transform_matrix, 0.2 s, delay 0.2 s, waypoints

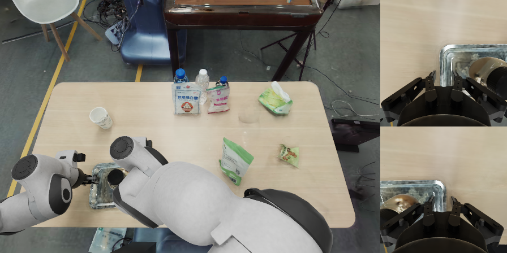R 397 157 44, 1 -1 -100, 10 -99 1, 44. L 342 387 47, 2 -5 -100, 11 -99 6, 44. Camera 235 -34 895, 40 2 -92, 3 -100 -1
right matrix: 0.995 0.100 0.006 0.397 0.100 -0.995 -0.014 0.157 0.005 0.015 -1.000 0.044; gripper: 0.044
left matrix: 0.994 0.107 0.023 0.342 0.108 -0.993 -0.053 0.387 0.018 0.056 -0.998 0.047; gripper: 0.044

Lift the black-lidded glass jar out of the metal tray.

right matrix: 0.994 0.107 -0.003 0.384 0.107 -0.994 0.003 0.167 -0.003 -0.003 -1.000 0.140; gripper: 0.046
left matrix: 0.994 0.107 0.003 0.329 0.107 -0.994 -0.005 0.423 0.002 0.005 -1.000 0.119
